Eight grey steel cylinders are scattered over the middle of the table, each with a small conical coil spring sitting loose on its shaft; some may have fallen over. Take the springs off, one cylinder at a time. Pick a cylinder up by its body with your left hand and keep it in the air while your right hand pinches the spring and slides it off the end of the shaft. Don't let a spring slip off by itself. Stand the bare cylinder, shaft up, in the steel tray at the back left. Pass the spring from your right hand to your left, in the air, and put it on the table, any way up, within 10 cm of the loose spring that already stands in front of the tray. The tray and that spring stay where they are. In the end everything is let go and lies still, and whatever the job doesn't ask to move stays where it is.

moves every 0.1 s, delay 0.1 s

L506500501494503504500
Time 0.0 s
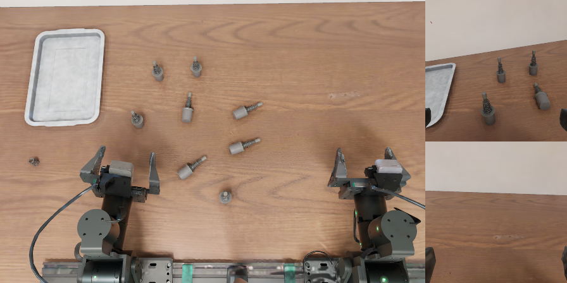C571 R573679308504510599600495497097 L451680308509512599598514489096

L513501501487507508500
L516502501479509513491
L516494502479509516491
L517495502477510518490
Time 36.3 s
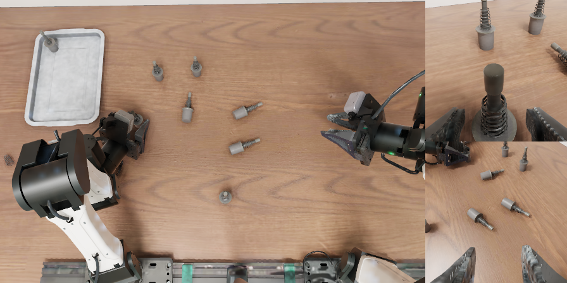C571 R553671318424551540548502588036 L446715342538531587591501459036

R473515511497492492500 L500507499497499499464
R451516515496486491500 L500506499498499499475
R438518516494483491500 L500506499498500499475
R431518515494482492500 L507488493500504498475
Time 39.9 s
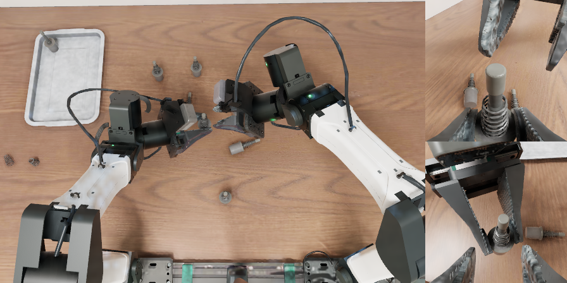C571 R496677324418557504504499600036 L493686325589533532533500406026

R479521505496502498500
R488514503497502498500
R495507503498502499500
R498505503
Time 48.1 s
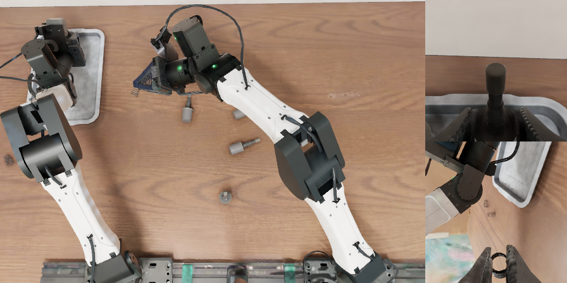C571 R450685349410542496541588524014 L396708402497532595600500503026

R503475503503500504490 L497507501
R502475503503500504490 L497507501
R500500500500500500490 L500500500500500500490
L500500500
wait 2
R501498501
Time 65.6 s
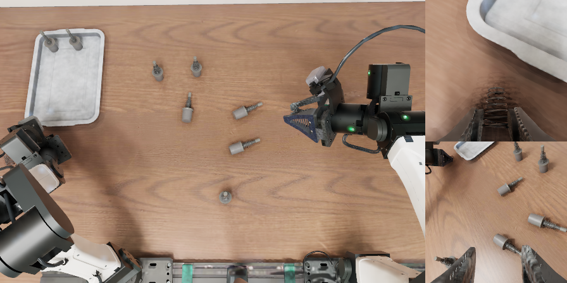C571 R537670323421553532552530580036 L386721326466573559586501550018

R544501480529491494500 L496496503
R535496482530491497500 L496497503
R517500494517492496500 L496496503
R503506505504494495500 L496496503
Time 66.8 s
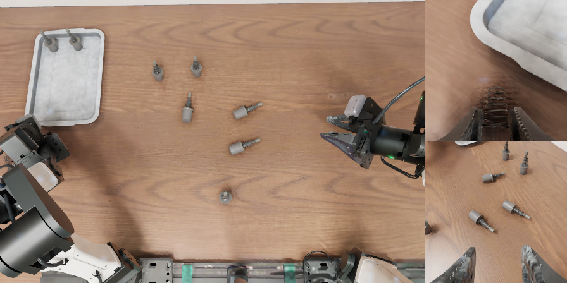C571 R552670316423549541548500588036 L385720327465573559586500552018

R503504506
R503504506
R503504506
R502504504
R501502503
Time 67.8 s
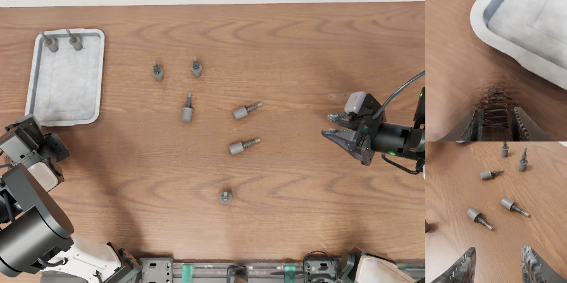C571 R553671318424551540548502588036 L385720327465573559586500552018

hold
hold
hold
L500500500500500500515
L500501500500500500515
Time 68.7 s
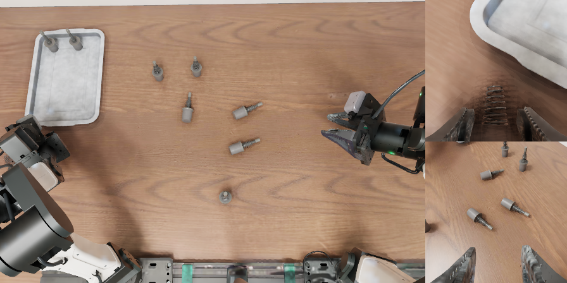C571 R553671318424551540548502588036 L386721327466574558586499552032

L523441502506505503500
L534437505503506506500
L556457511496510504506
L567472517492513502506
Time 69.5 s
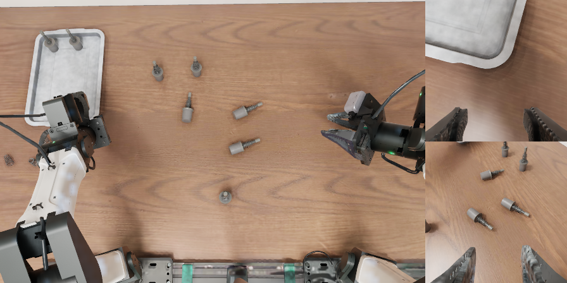C571 R553671318424551540548502588036 L423705331484585549596503526042

L574492520488512499505
L575493520488511498500
L581493519488513495506
L587494518487514491500
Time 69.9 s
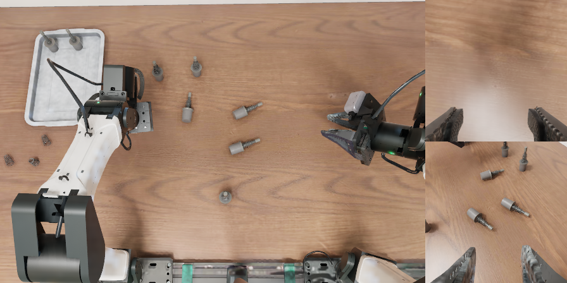C571 R553671318424551540548502588036 L450703336493593535600505507049

L581500517486513491505
L575507517484512492500
L553517512484511493500
L537524509486510492500
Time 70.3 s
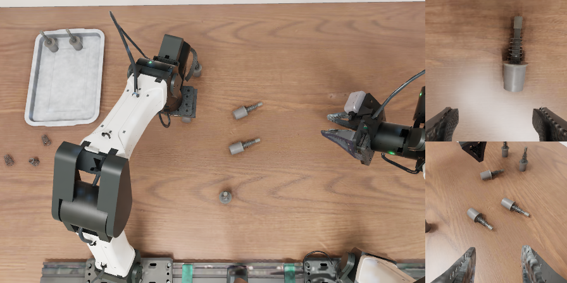C571 R553671318424551540548502588036 L475703343502598518600500491055

L512518505492503498500
L496508505498498504500
L494500503501497504500
L495498504502498503500
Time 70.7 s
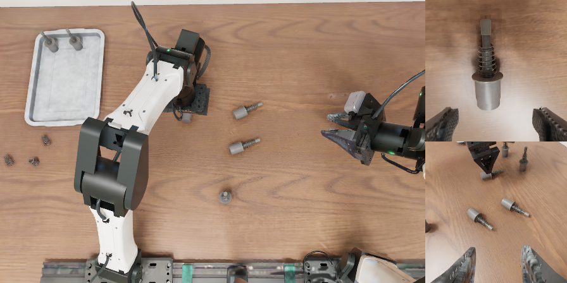C571 R553671318424551540548502588036 L479709345503600509599498488055

L497499501
L498499500
hold
hold
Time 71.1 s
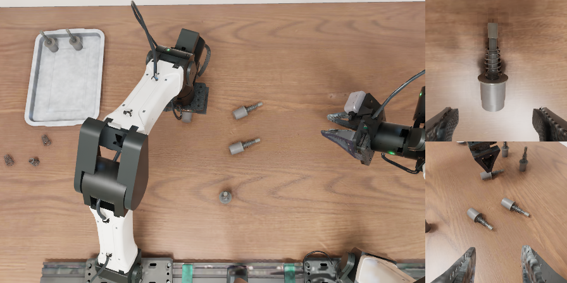C571 R553671318424551540548502588036 L479709345501600509599500489055

L498508502496498499500
L498517503491497496500
L499525504489497496500
L498529502488497497500
L501525500490498497500
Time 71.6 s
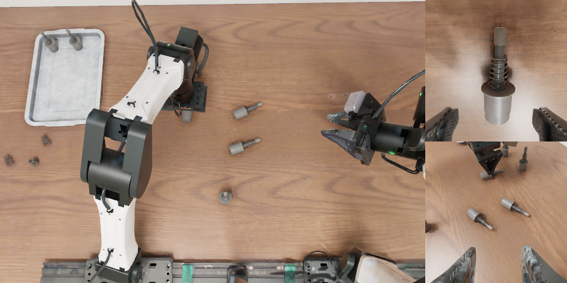C571 R553671318424551540548502588036 L477714346501600502600499492055

L503522501491499497500
L502514500494499497480
L501508500497499497480
L502503499499501499460
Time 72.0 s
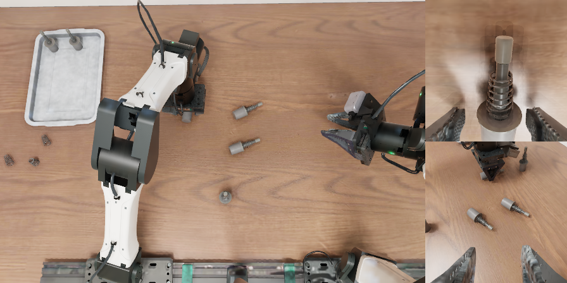C571 R553671318424551540548502588036 L477720347501600494600499492040

L502503500500502502465
R484502503500495500500 L501503500500502502475
R467503507500490500500 L500503500500502502475
R446506510499483500500 L499483496506505495475
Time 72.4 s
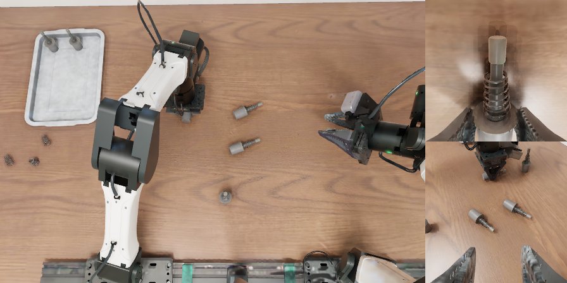C571 R549671318422551537544501590036 L478720347501600493600498492026

R434507511496480500500 L498464492512509489490
R429509511495479500500 L501454484518515484490
R429509511496481499500 L506447485524519480490
R435509510497486499500 L511452484527522478490
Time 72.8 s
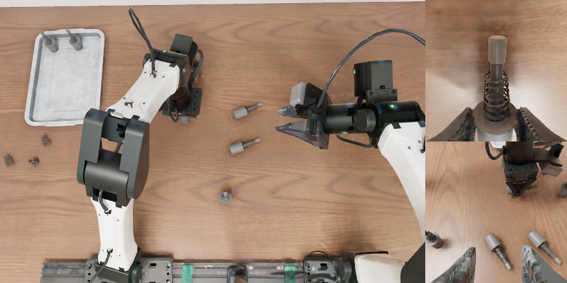C571 R526674322415551514518503598036 L477714344509599506598492484026

R440508508497490499500 L514462479525524478490
R454506505497496499500 L516472476524525478490
R465505503497500499500 L518475476524526478490
R482503503497503499500 L519474475525526478490
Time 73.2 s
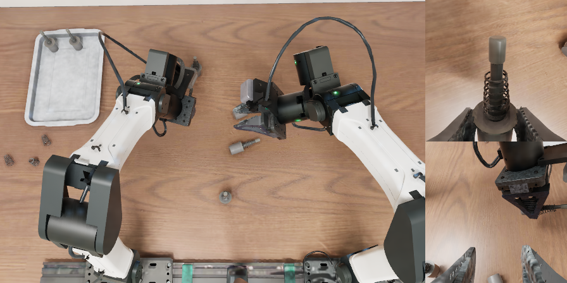C571 R506676323414551501503503600036 L480704341532590531590481461026

R494502503497504499500 L520473474526527478490
R500502504498503499500 L521472473526527477490
R501502504 L521472472526527477490
R501502503 L521472471526528477490
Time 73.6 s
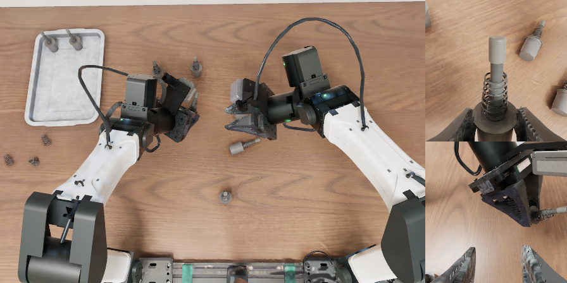C571 R503676323414552501505505600036 L483698336556570545576479438026

R501501503 L521472469526528478490
R501501503 L520476467525528478490
R501501503 L519480465523528478490
R501501503 L517482465519526479490
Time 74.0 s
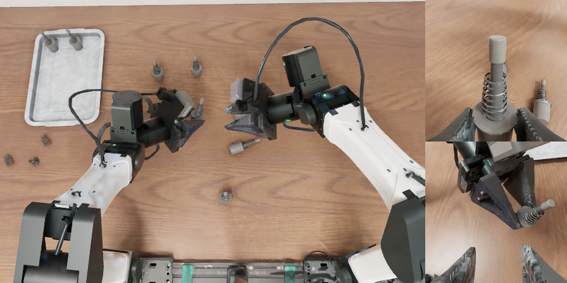C571 R503676323415552501505505600036 L488692332577542547556488418026

R501501503 L515487465514525480490
R501501503 L511495463506523483490
R501501502 L508501461500522486490
L508501478499513493490
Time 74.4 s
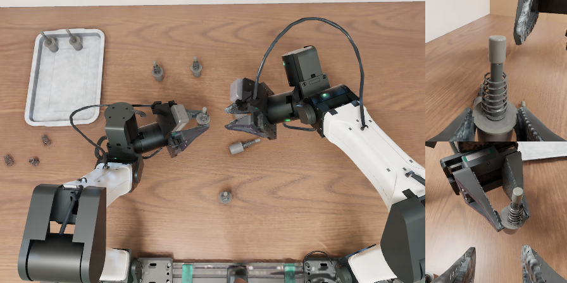C571 R503677324415552502505506600036 L492687327591518537538500407026

L508498496500504498490
L506496501
L504495501
L503495500503501499490
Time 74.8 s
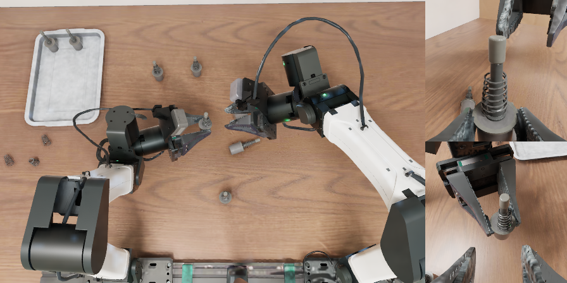C571 R503677324415552502506505600036 L493688325593516533534497406026

L502494499503501499490
L503495498502502499490
L503496497502502500490
L503496497502502500490
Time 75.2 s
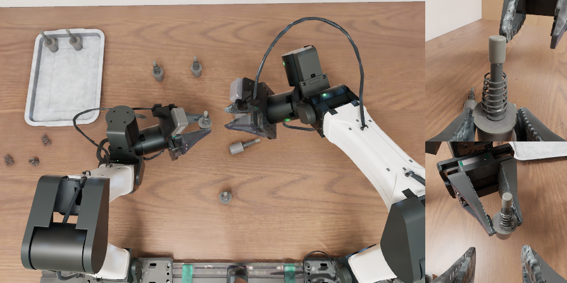C571 R503677324415552502506505600036 L493687326593515534535497406026

L503496497503502500490
L503495497503503499490
L503495497503503499490
L503495497503503499490
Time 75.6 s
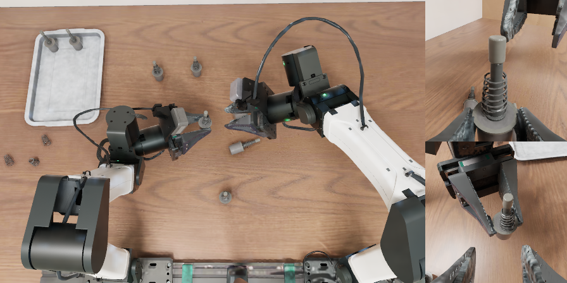C571 R503677324415552502506505600036 L493687326592515535536497407026

L503495497503503499490
L503495496503503499490
R486504503499501499500 L502496497502503500490
R472508506499501498500 L501497497
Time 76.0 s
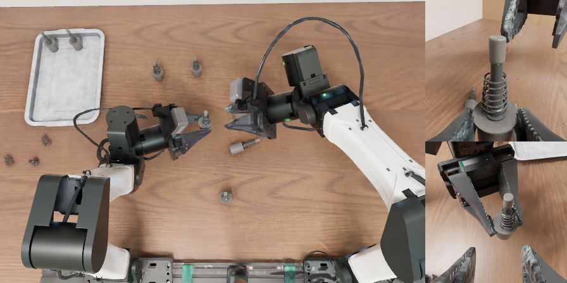C571 R502677324415552503506504600036 L493687326592515535536497407026

R465512506497500497500 L502496497502502500490
R466511506496501497500 L502494497504502499490
R479504506498502499500 L502494497504502499490
R490499505 L502495497503502499490
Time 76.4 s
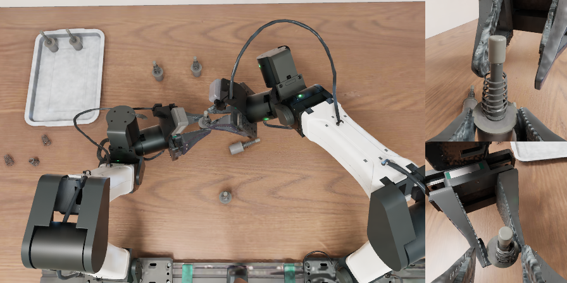C571 R492681326416554501505506600036 L493688326592516535536496407026

R497497504 L502497496502502500490
R497496503 L502497496502502500490
R497496503 L502496496502502500490
R497496503 L502496496502502500490
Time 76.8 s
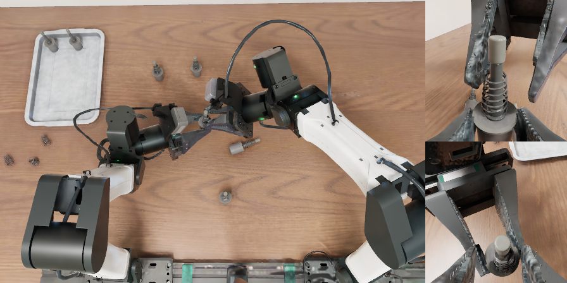C571 R491681326416554501506508599036 L493688326592515535536496407026

R497496503 L502496496503503499490
R497496502 L502495496503503499490
R498497501 L502495496503503499490
R498499500 L502496496503503500490
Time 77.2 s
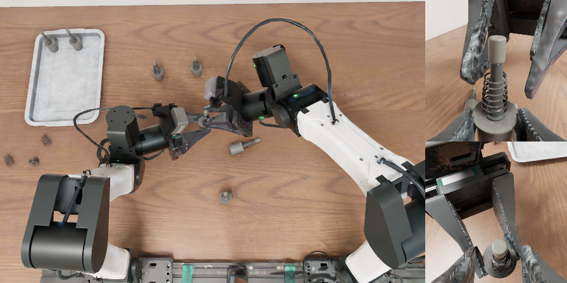C571 R491681327416554502507507600036 L493688326592516535536496407026

R498499500 L502496496503503500490
R498499500 L502496496503503499490
R498499500 L502495496503503499490
R498499500 L502496496503503499490
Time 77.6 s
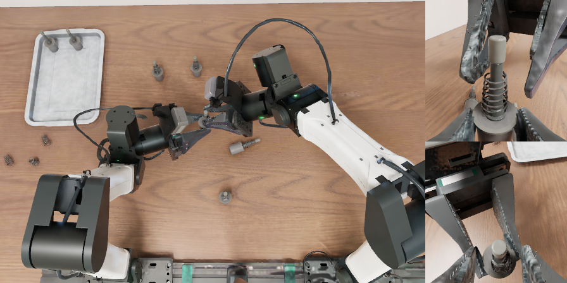C571 R491681327416554502507507600036 L493688326592516535536496407026

R498499500 L502496496502503500490
L502496495502503500490
L502495496503503499490
L502493496504503499490
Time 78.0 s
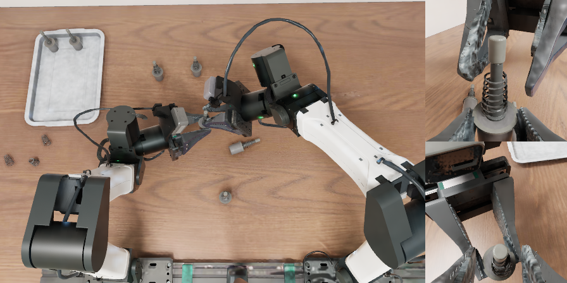C571 R491680327416554502506507600036 L492688326592516535536495407026

L502494496504503499490
L502495496503503499490
L502495496503503500490
R500499500500500500487 L501498498501501500490
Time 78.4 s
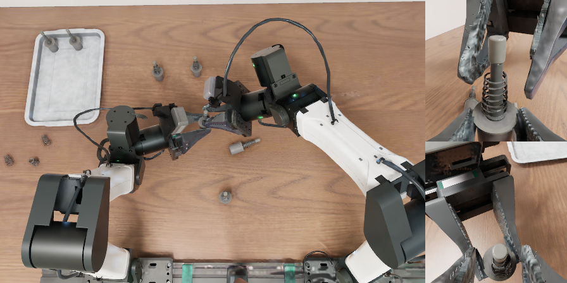C571 R491680327416554502506507600036 L493688326592516535536496407026

R501499500500500500487 L500500500500500500490
R500499500500500500479
R501499500500500500484
R501499499500500500493 L501499498
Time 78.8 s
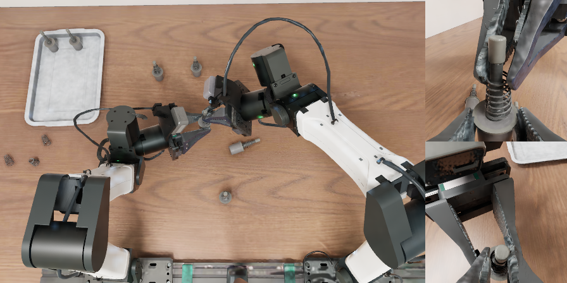C571 R491680327416554502506507600015 L492688327592516536537495407026

R501500499500500500494 L501499498
R502487498501500501495 L501500499
R503475497502500501495
R503467497504499501490 L501500499
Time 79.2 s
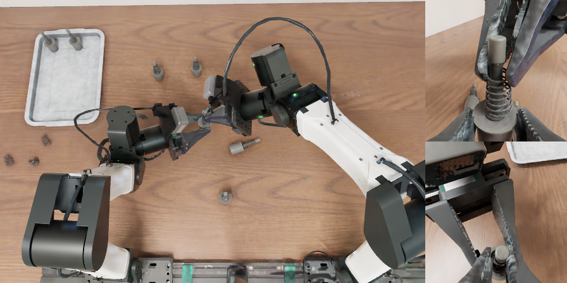C571 R491680327416555502507507600014 L492689327592517536537495407026

R503460497507497502490 L501501499
R505452498506496505490 L500507495500501500490
R508446498505496508490 L499512491498501500490
R506443496505496509490 L499514490
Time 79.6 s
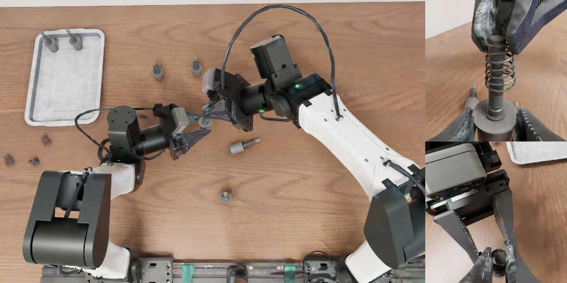C571 R491674327417556501506507600013 L493689327592516535536496407026

R507447496505497508490 L500513490
R511457496504497506490 L481504503501492501490
R515463498504498504490 L461498516503483502490
R502481500494501504490 L439497526502474502490
